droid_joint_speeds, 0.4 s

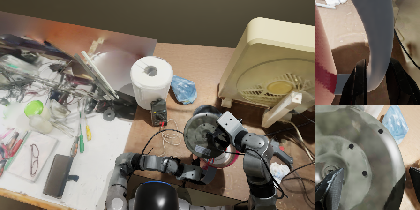R joints 27 -123 -79 9 66 64 63, 289 -183 275, 59 46 -66, 73 -66 18, 67. L joints -66 13 -47 -27 -62 61 -12, 130 -170 88, -24 -88 -41, -97 26 0, 16. Camera 41 2 937, 43 3 -90, 5 -100 0

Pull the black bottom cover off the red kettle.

[-0.03, 0.02, -0.01, -0.04, -0.02, 0.01, -0.02, 0.40, -0.02, -0.02, 0.02, 0.00, -0.02, 0.04, 0.01, 0.46]
